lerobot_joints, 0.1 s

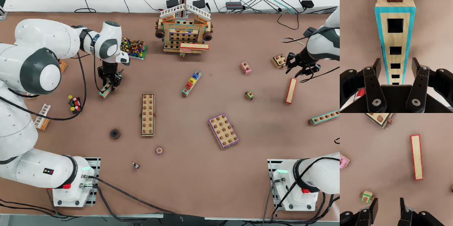R joints 17 -9 -15 -139 0 126 33, 439 -499 207, -8 4 -100, -51 -86 1, 40. L joints -12 32 -5 -113 9 115 8, 450 406 32, -44 25 -86, -52 -85 2, 56. Camera -49 58 1044, 33 1 -95, 1 -100 -1
{"right_j1.pos": 17.4, "right_j2.pos": -9.4, "right_j3.pos": -15.4, "right_j4.pos": -139.3, "right_j5.pos": 0.4, "right_j6.pos": 126.0, "right_j7.pos": 32.6, "right_grip.pos": 45, "left_j1.pos": -11.8, "left_j2.pos": 32.0, "left_j3.pos": -5.3, "left_j4.pos": -113.0, "left_j5.pos": 9.3, "left_j6.pos": 114.7, "left_j7.pos": 7.9, "left_grip.pos": 63}

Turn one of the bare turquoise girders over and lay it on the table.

{"right_j1.pos": 17.4, "right_j2.pos": -9.4, "right_j3.pos": -15.4, "right_j4.pos": -139.3, "right_j5.pos": 0.4, "right_j6.pos": 126.0, "right_j7.pos": 32.6, "right_grip.pos": 45, "left_j1.pos": -12.1, "left_j2.pos": 31.8, "left_j3.pos": -5.1, "left_j4.pos": -113.6, "left_j5.pos": 10.2, "left_j6.pos": 115.3, "left_j7.pos": 7.3, "left_grip.pos": 63}
